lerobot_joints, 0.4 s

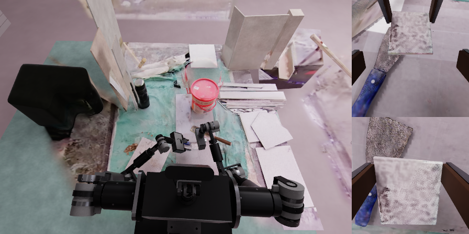R joints 129 -111 -100 -67 -11 110 96, 452 -111 116, 0 0 -100, -98 -21 0, 52. L joints -100 -101 141 -98 -19 72 24, 434 -30 151, 15 -69 -71, -98 -21 0, 74. Camera -108 30 1496, 51 3 -86, 4 -100 -1
{"right_j1.pos": 129.4, "right_j2.pos": -111.4, "right_j3.pos": -99.6, "right_j4.pos": -66.8, "right_j5.pos": -10.6, "right_j6.pos": 109.6, "right_j7.pos": 95.6, "right_grip.pos": 70, "left_j1.pos": -99.6, "left_j2.pos": -101.0, "left_j3.pos": 141.5, "left_j4.pos": -98.3, "left_j5.pos": -19.2, "left_j6.pos": 71.7, "left_j7.pos": 24.3, "left_grip.pos": 100}

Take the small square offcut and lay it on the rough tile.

{"right_j1.pos": 129.4, "right_j2.pos": -111.4, "right_j3.pos": -99.6, "right_j4.pos": -66.8, "right_j5.pos": -10.6, "right_j6.pos": 109.6, "right_j7.pos": 95.6, "right_grip.pos": 16, "left_j1.pos": -99.7, "left_j2.pos": -101.9, "left_j3.pos": 141.7, "left_j4.pos": -94.7, "left_j5.pos": -19.0, "left_j6.pos": 69.1, "left_j7.pos": 25.1, "left_grip.pos": 100}
